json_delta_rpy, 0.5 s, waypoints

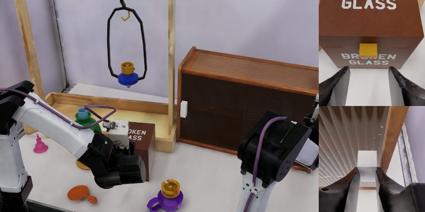R 457 -476 173, 97 -5 -24, -6 -100 0, 19. L 214 62 139, 95 16 -27, 17 -98 1, 45. Camera -545 -301 884, 79 26 -55, 31 -95 0

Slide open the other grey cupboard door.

{"right": {"position": {"x": 0.8, "y": 55.0, "z": -1.0}, "rotation": {"roll": 0.3, "pitch": 0.1, "yaw": -0.3}, "grip": 0.07}, "left": {"position": {"x": 0.1, "y": -0.5, "z": 0.4}, "rotation": {"roll": 0.4, "pitch": 0.1, "yaw": -0.4}}}
